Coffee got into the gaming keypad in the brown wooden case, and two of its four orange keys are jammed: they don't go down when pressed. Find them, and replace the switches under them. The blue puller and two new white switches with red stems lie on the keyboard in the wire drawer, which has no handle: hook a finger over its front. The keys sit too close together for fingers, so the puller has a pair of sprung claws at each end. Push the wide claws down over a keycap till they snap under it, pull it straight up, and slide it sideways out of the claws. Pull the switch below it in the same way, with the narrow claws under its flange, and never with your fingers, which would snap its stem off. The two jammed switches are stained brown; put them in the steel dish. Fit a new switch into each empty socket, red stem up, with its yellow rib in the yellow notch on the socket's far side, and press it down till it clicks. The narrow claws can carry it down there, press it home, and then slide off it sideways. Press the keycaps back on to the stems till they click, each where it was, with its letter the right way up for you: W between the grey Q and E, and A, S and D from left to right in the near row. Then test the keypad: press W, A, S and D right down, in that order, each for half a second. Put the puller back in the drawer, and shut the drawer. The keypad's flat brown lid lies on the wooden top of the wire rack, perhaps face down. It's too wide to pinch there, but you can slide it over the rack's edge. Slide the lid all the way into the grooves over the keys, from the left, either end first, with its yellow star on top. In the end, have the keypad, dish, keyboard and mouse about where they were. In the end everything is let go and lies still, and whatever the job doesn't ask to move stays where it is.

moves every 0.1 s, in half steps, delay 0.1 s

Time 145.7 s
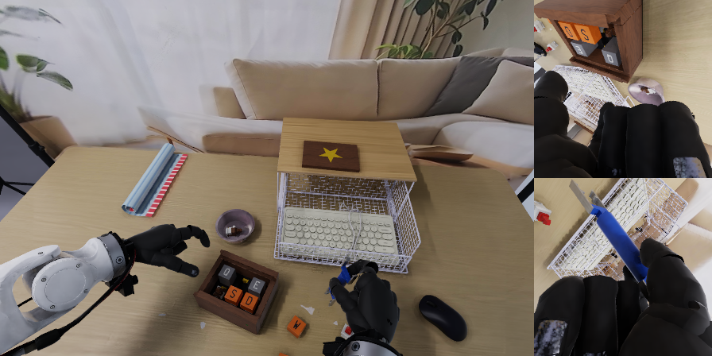C545 R536627318450526582414491450017e544600184 L458639332580555478511523597058e376577243

R547510491493520489490 L450512507500494520500
R526504495497512494490 L474504505501498510500
R514506497498508498490 L478504504499498508500
R512510497498508498490 L474506505499498510500
R514508499498506496490 L472506505499496512500
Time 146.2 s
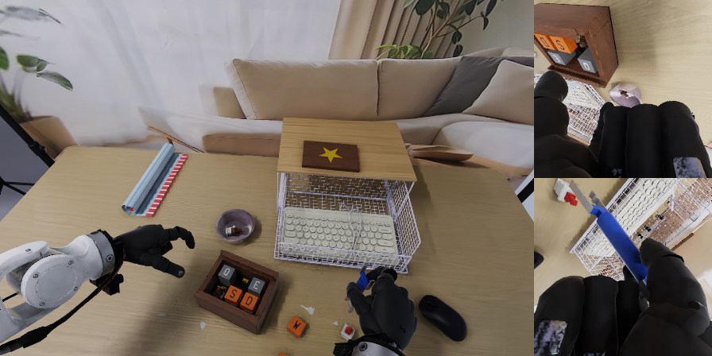C545 R544629316462532587408494462017e541600184 L449641333573565480505525597058e374574242

R512506499500506496490e504504504 L476506504499496510500
R510504501 L484504502501498508500
R504506500498502498490 L484504502501500506500
R506504499498504498490 L486504501499500506500
R506504499 L484504502499498506500
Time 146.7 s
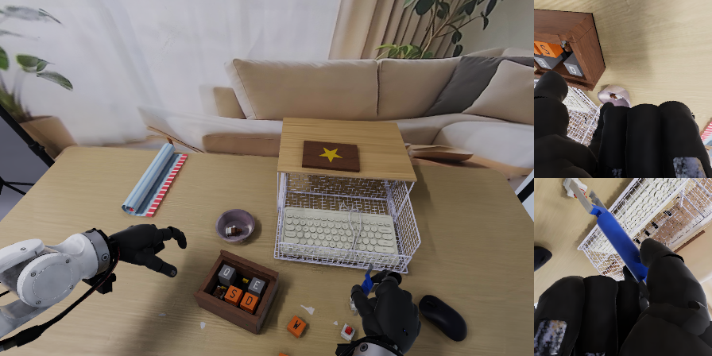C545 R547631316466534588406496466017e540600184 L445643334569570481501525597058e374572241

R506504501500504498490 L484504504501498506500
R504502502 L490502501
L496500500
hold
hold
